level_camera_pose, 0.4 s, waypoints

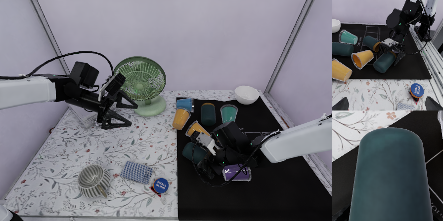R 132 577 349, -47 81 36, 62 1 79, 82. L -119 363 390, 93 36 -10, -7 -11 -99, 89. Camera 598, -1 67 74, 100 2 0
R533644337453581536562501579082 L470591347593536490493489401089

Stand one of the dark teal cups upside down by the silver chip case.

R531642340451578539562500578082
